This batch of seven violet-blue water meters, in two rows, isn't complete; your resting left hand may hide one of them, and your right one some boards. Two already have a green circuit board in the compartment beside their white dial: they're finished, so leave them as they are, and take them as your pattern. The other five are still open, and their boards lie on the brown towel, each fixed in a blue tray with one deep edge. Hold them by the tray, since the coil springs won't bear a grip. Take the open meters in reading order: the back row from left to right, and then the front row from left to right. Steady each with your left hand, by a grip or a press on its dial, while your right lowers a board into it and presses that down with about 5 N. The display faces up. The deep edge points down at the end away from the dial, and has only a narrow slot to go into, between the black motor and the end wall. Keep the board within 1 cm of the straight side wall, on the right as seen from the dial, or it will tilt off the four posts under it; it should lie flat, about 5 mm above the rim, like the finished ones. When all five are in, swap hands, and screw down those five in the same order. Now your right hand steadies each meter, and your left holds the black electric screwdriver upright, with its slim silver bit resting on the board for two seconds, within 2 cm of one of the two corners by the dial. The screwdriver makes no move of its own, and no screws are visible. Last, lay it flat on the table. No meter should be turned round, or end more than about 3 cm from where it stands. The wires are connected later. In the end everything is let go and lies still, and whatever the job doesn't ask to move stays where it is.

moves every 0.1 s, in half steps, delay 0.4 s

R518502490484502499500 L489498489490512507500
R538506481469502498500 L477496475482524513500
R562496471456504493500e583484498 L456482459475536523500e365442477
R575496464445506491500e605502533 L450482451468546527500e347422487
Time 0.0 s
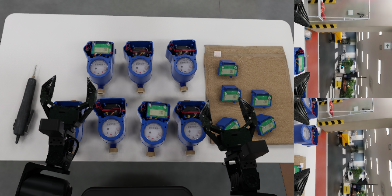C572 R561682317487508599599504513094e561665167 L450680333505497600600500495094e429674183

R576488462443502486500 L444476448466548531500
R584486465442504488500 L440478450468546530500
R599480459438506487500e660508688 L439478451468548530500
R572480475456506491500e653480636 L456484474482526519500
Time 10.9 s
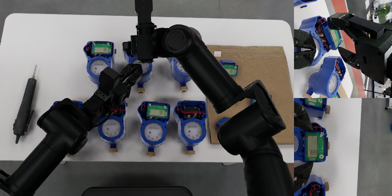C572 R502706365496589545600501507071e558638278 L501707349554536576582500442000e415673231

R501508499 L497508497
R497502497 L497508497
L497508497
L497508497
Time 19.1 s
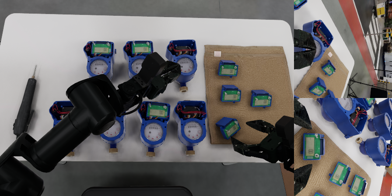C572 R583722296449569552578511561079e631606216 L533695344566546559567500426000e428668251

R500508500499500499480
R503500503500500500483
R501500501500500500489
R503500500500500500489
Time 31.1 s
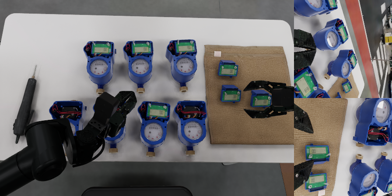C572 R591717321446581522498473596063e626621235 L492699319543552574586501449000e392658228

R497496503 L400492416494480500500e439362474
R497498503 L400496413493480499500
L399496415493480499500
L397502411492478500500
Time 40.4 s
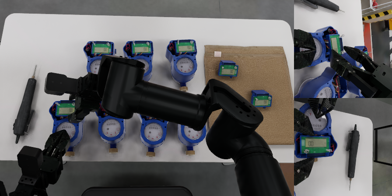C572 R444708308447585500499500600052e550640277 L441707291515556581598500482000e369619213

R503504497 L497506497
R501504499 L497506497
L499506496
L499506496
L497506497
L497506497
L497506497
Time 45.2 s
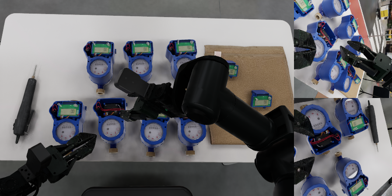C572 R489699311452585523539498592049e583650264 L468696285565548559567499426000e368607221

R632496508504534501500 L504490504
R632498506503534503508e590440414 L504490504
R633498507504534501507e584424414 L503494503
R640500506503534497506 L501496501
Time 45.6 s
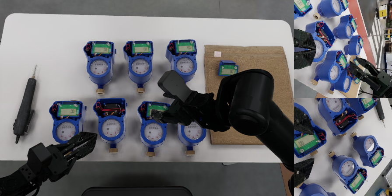C572 R518699312458583536562497578057e604649247 L468696286566547559567500426000e368608221

R634500503501532499500
R636504504503534500508
R634512503501534501507
R624526499500530500505e524420453
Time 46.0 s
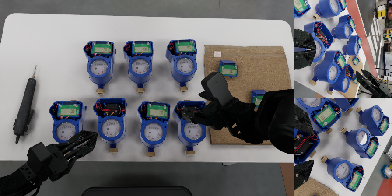C572 R544699313467582547579497561064e620637230 L469695286566546559567500426000e368608221

R582524496500518497500e504488465
R589528498500522500500
R610538504501528501508
R625552507503534503508
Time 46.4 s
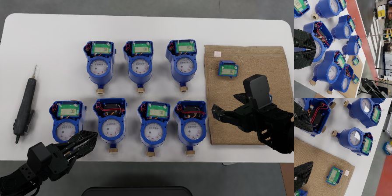C572 R570700315478580555591497541071e630619217 L469695286566546559567500426000e368608221

R620560506503532503507
R619562504503530500500
R596552502500524500500
R572542501501520501500e489528492
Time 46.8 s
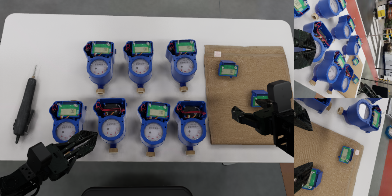C572 R590707315487580558597497525075e629623208 L469695286566546559567500426000e368608221

R537516508503510500500e491522494
R510504504
R500492508
R500494506
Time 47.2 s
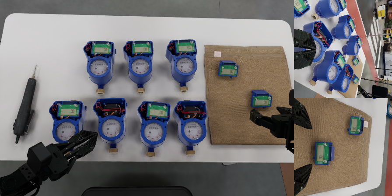C572 R611719315498580560600497507079e627628203 L469695286566546559567500426000e368607221

R501494507
R501494507
R500494506
hold
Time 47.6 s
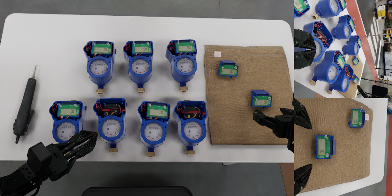C572 R614721315500580560600497504079e626631202 L469695286566546559567500426000e368607221

hold
hold
hold
R500510511511500503500
R500520523523500503500
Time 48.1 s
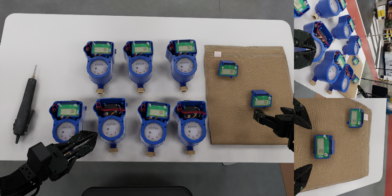C572 R614720316500579561600497504079e626631202 L469695286566546559567500426000e368607221

R499540516525500503500
R496542518525500503500
R496542518523500503500
R497538520520500503500
R499534516510500501500
R499532513
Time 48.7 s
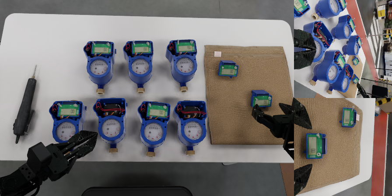C572 R614723321499568574600497504079e622637199 L469695286566546559567500426000e368607221

R499514510500500500480
R499506501499500501480
R500504497499500501483
R500504497500500500489
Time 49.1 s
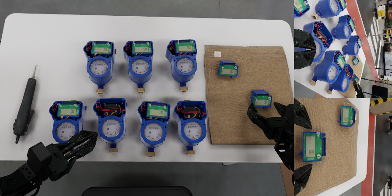C572 R614729325498559581600497504079e617646198 L469695286566546559567500426000e368607221

R501504499500500500489
R500504497500500500489
R500504497
R500504497
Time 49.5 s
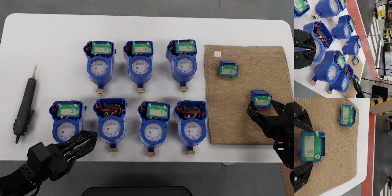C572 R614730326498559581600498504071e616647199 L469695286566546559567500426000e368607221

hold
hold
hold
R500472497 L513516513
R500444497 L527532524
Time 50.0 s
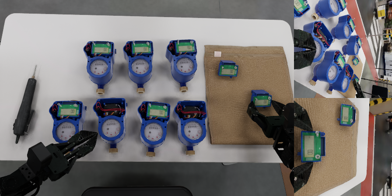C572 R614730326498558581600498504071e617647199 L469695286566546559567500426000e368609220

R484394504499500499490 L536542538
R469366506497498500490 L539546546
R435356504496496499490 L526538536500498500500
R419368497493498499490 L512528523
R400376494492496500490e513478515 L501522507
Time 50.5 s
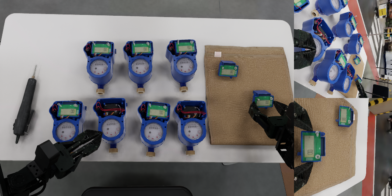C572 R614727325498560580600498503071e618644198 L472698287566547558566500425000e368616216

R401380495491496497490e515482537 L494520497
R387392498490496499490 L496512496
R376406498490496499490 L497508497
R368440494490492499490 L497506497
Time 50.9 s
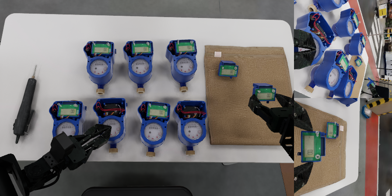C572 R601701322499566575600499502071e625632198 L478706294566547559566500425000e374635208

R416472494491494497490 L497506497
R456496485489502497490 L497506497
R445490491491500497490e472602537 L497506497
R384484493490494502490e443654576 L499506499
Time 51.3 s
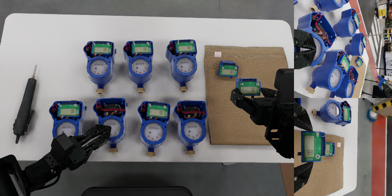C572 R578683320498573568600500503071e628625210 L477707294566546559567500425000e374636208

R353480496487496504490 L499506499
R344486490484496504490 L499506499
R349488489484496504490e443488635 L497506497
R353496485483496503490 L497506497
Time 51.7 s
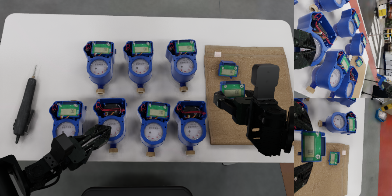C572 R566682317501579561600497503071e627624224 L477707294566546559567500425000e374636208

R361502482482498496490e444378658 L499506499
R356522479480498495490e410404649 L499506499
R356536482482498493490e384434633 L499504499
R371552483483496495490 L497504497
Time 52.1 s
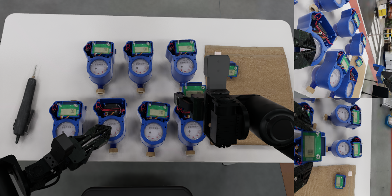C572 R537681314497586551600501504071e612638247 L478707294566546559567500425000e374637208

R382560486484498499490 L497504497
R402554485486500500490 L497504497
R425544485489500500490e425498530 L499506499
R463522495e462484519 L499506499
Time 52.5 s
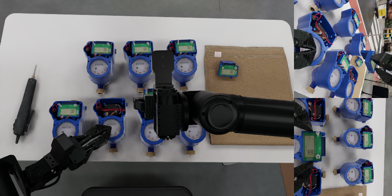C572 R509686309498592539600501504071e596624272 L478707294566546559567500425000e374637208

R492504503 L497504497
R500496506 L497504497
R499496501 L497504497
R499496501 L499504499
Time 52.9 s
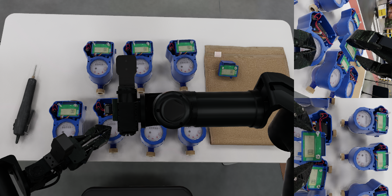C572 R491696306497595530600501505071e579627279 L478707294566546559567500425000e374637208

R499496501 L499506499
L499506499
L497504497
L497504497
L497504497
L499504499
L499506499
L499506499
R479504504 L497504497
R458506509 L497504497
R442510511500498500490e441478520 L497504497
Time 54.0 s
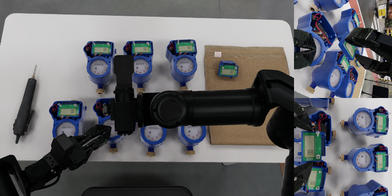C572 R491696307498595531600501505071e577626281 L478707294566546559567500425000e374637208

R441514512500496500490e435470520 L499504499
R466524515 L499506499
R486536509 L499506499
R499538507e482492504 L497504497
R500536506e484486504 L497504497
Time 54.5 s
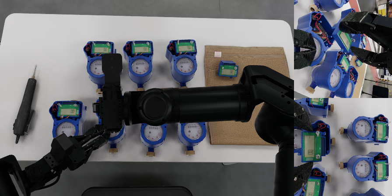C572 R482697308496595530600502506071e570624283 L478707294566546559567500425000e374637208

R507526510 L497504497
R506524503 L499506499
R501522499 L499506499
R501524496 L499504499
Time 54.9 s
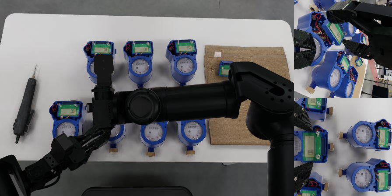C572 R477703309496595530600502507071e564623284 L478707294566546559567500425000e374637208

R503528497e490498502 L497504497
R503532497e487498502 L497504497
R506520500 L497506497
R503510500 L499506499
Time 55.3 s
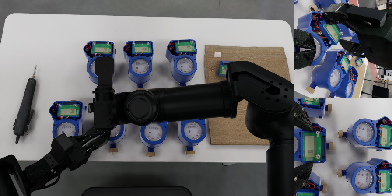C572 R478707310496595531600502507071e563622284 L478707294566546559567500425000e374637208

R501504501 L499504499
R501504499 L497504497
R503504500 L497506497
R503504500 L499506499
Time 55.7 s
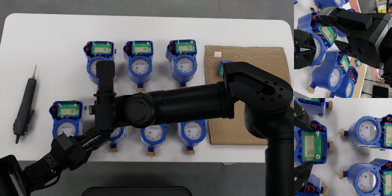C572 R478711310497595531600502506071e562622284 L478707294566546559567500425000e374637208

L499504499
L497504497
L497504497
L497506497
L499506499
L499504499
L499504499
R500500500500500500514 L497506497
R500498500500500500509 L497504497
R500496500500500500507 L499504499
R500492500 L499504499
